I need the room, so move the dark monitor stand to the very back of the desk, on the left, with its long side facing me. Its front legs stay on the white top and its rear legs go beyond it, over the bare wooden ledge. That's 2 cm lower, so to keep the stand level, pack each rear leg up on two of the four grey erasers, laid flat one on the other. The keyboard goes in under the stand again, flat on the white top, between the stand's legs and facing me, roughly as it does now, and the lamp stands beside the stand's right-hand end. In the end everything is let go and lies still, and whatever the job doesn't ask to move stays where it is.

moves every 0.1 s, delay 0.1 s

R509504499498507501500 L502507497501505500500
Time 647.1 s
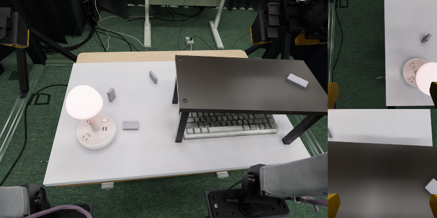C552 R566561348496587548600501507094 L419563334496589546599499510094

R518509497496515501500 L505514495502511501500
R531514495493525502478 L511524489505522502466
R540518494492533503478 L516528484510531503466
R546521493491538502490 L521534480514538504484
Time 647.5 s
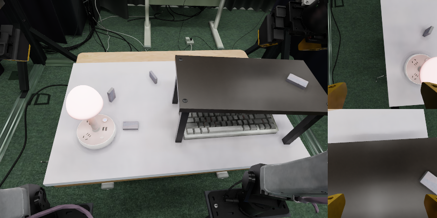C552 R571564347501589545600503493078 L420572333500589545600500500068

R548523492491540502500 L525537480516542505500
R549522492492541501500 L528541481520544505500
R550521491493542500500 L530542483523544505500
R535513494496530499500 L534545484528541502500
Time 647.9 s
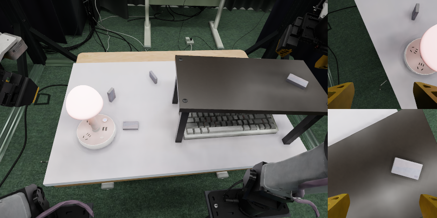C552 R586571344514593533589503455073 L425588325514583554594506467060

R520506497498518498500 L538546485533538499500
R509501499500509498500 L542542487534529488500
R506500500500505498500 L544535490533521478500
R505500500500503498500 L544525493528514469500
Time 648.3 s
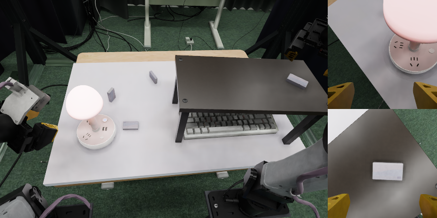C552 R591574343519594528579502439073 L433609319534566567582515444060

R505500500499503498500 L542518492524510462500
R504500500 L531502495517507470500
R503500501 L521491496511505479500
R501500501 L510483500509504490500
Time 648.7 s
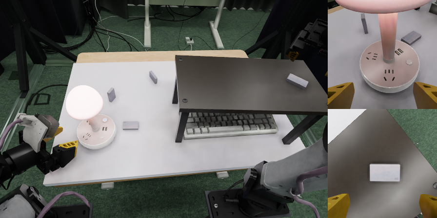C552 R592574343521594526578500437073 L443620317554541574580502440060

L505486501507503494500
L503489501506502496500
L502489502506501497500
L501492501504501498500
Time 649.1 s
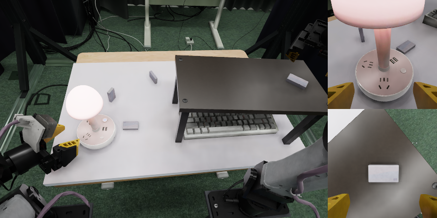C552 R593574343522594526577499437073 L444617317557534574579499439060

L501495501
L500498500
hold
hold
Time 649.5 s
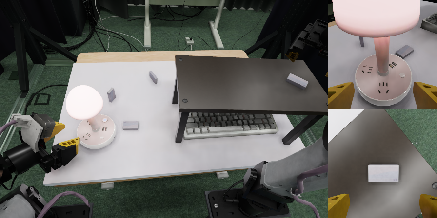C552 R593574343522594526577499437073 L445616317559531575579499439060

hold
hold
hold
hold
hold
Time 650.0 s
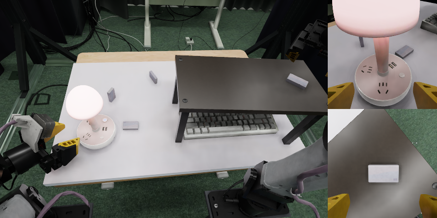C552 R593574343522594526577499436073 L445616317559531575579499439060

hold
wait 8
R501507501 L502499508502504499500
R502515502 L505500515503509498500
R503531505 L514500521503516493500
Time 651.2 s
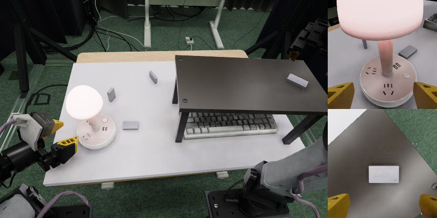C552 R593574344522594527577500436073 L444616319559530575578505437060

R502545503 L521499524503521489500
R501542499 L526496522503522486500
R500534496 L528495517502522486500
R500520495 L528495510500517487500
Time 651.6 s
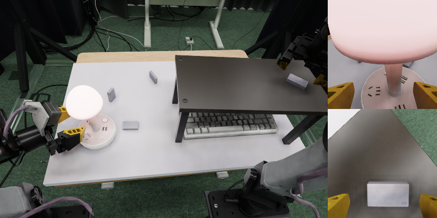C552 R594586347522594527577500436073 L448617328574523563564505423060

R499511494 L525494507500513490500
R499505494 L519496499495508490500
R499504495 L514501493491505491500
R499505495 L510502492493504493500
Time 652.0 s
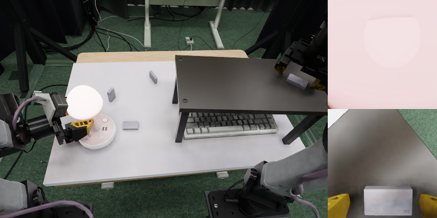C552 R595588347522594526577500436073 L453615333582516555555506417060

R499504496 L509502492496503495500
R499503498 L508502493497503496500
L509502492496503496500
L508504492496503497500
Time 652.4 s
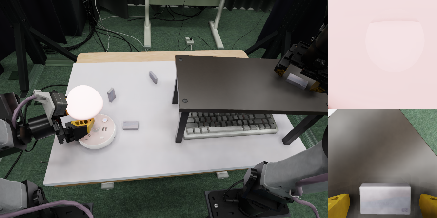C552 R594589346522594526577499436073 L454615333583514554554503416060

L505503493497502498500
L502502496
L501501498
hold
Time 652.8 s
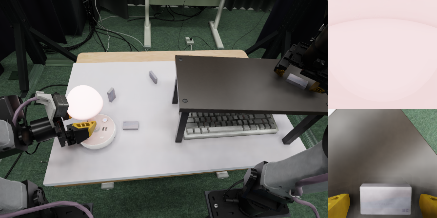C552 R594589346522594526577499437073 L455615331585514552552498415060

hold
hold
hold
R500500500500500500460 L500500501500500500460
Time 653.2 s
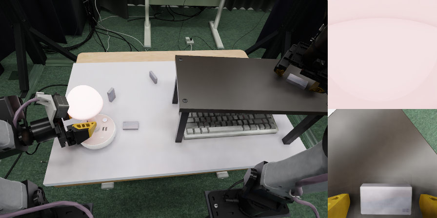C552 R594589346522594526577500437073 L455616331585514551552499415060

R500500500500500500460 L500500501500500500460
R500500500501500500460 L500500501500500500461
R500500500500500500460 L499500501500499500478
R500499499500500500460 L499500501500499500479
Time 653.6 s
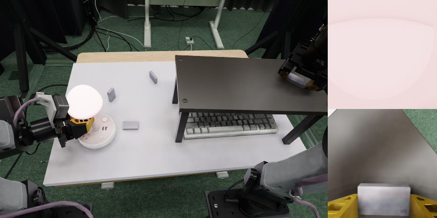C552 R594590346522594526577500437049 L455615331585514551552499414022

R500499500500500500460 L499500501500499500479
R500488499 L500492501
R500477499 L501483501500500500490
R484470504501489499490 L512473511500506501490
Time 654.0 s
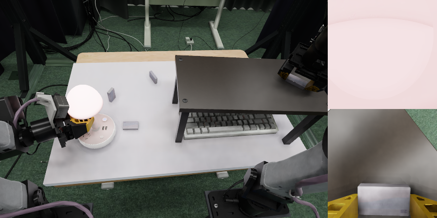C552 R594589345521595525577499437049 L456615331584514552552498415022

R468469510502478498490 L523464523503512501490
R447480510500466499490 L531460538506515501490
R435485510501459500490 L536461544505515500490
R430488509502456501490 L539470546501512498490
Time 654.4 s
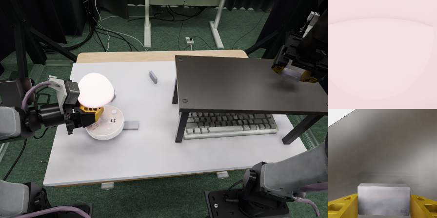C552 R583583345515595527590498456049 L465608337590516540540500408022

R428491507502455501490 L540474548500509498490
R427494505501454502490 L539478551498505498490
R426496503501454502490 L538479554498503499490
R425497503502454502490 L537480557
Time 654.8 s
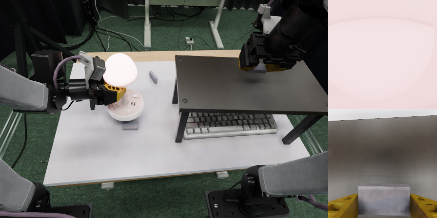C552 R559582347500595531600499503049 L479604350595515527527499404022

R424498504502453502490 L536480559502497499490
R427501506503455502490 L536482559503494499490
R430503506503457501490 L536484560502492499490
R450506504503469501490 L538485560502491499490
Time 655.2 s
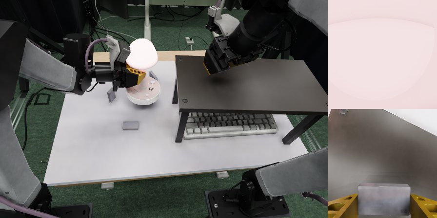C552 R536583347484595528587500550049 L492603366595516525526497404022

R469509504502481501490 L539484561503490499490
R486512503501491501490 L541485559504490498490
R491520499499495500490 L543486557505490498490
R494517497498496499490 L544490554505490498490
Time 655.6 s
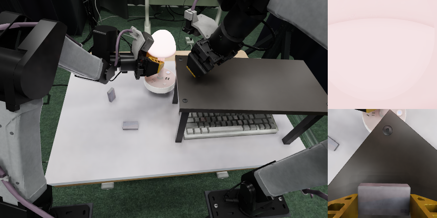C552 R527586349478593528575499566049 L507606382594517530531495405022

R494509497498497500490 L545491552505490498490
R495502498 L545491551505490498490
R495502498 L545492551505490498490
R494502498 L542493549505489498490
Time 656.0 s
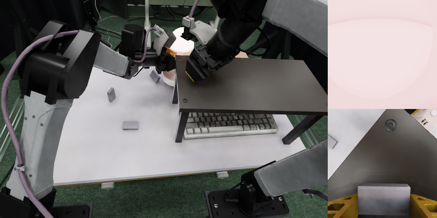C552 R527589349478594526575499567049 L524611395592518534535495406022

R495502498 L541491547505489498490
R495502499 L530487538506491497490
R497502499 L519493530505492497490
R498502500 L507497521504493498490
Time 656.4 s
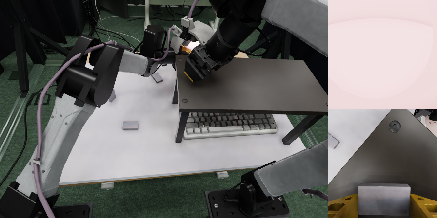C552 R526589348477594526574500568049 L537615405591517538539497408022

R499502500 L500502516502494498490
L498502513502494499490
L498502512501494499490
L498501511501494500490
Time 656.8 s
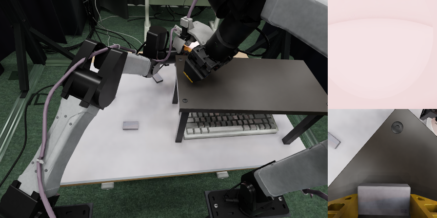C552 R526589348477594526573500568049 L539616407591515539540499408022

L498501511500494500490
L498501511500494500490
L498501511500494500490
L497501510500495500490
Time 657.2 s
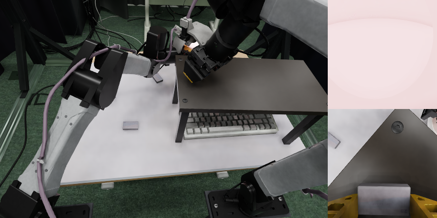C552 R526589348477594525573500568049 L539616407590515540541499409022

L497501508500497500490
L497501505
L497501503
L498501501
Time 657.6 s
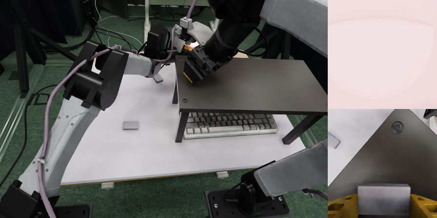C552 R526589348477594525573500568049 L539616409589515543543499410022

hold
R500500500500500500514 L499501501500500500533
R500500500500500500512 L500501500500500500533
R500500500500500500511 L500500499500500500524
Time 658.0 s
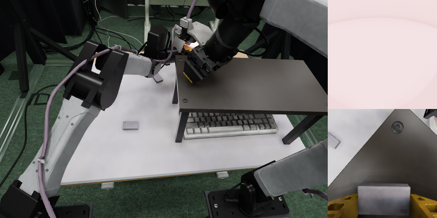C552 R526589348477594525573500568055 L539616409589515544544499410041

L501497498
L501496498
L501495497
R501490499 L494494494
R503480498 L487493491
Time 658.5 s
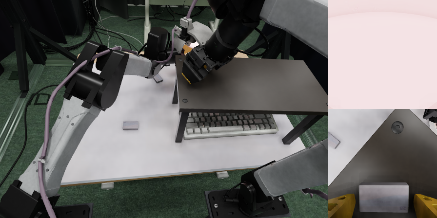C552 R526589348477594525573500568061 L538617410588515545545499411054

R514471490503499501500 L471490483
R523463487508498504500 L457476479
R542469474512499505489 L453466481501501502500
R555476465516501505489 L456463483499500505500
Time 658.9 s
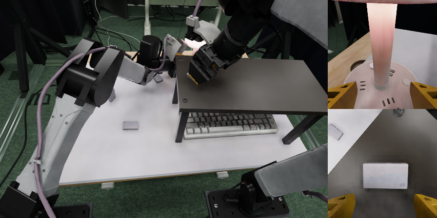C552 R531584344477594524573501568058 L529623404587520545546495412054

R562491455515505503494 L464472484495499512500
R562500454513508501500 L469483484491499518500
R561506456510515499500 L467489485491499524518
R559508459510520498500 L462489489493498528518
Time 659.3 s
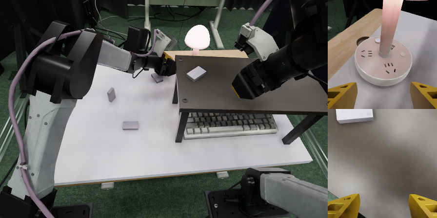C552 R553581330479588542582493556050 L517623398581544539550484415058

R555510464510525498500 L459482497498499531508
R551513468509527499500 L458475502502501532500
R548519474510526502500 L459473505504504531500
R547523480511524503500 L460477505504507531500
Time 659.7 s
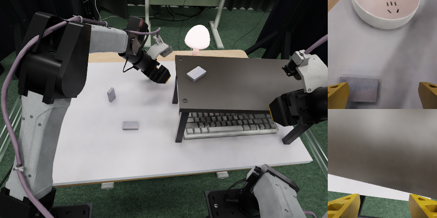C552 R575586317500584554597488519050 L504629389559577524555484418071

R548531493519513505500 L472481509507506521500
R550535503526504504500 L484491512508504511500
R546538513533495506500 L490502506504503506500
R540532519538491505500 L492503503502502503500
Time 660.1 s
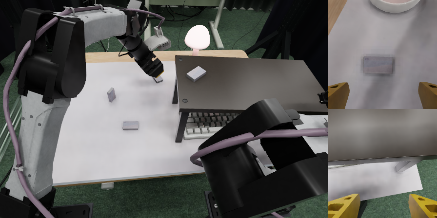C552 R595600312509575565600493493050 L497622391544586525553498415071

R530521521538491502500 L494502503
R525511519535493500500 L495501503
R513498513525496498500 L496501503
R506490508516498497500 L498501502
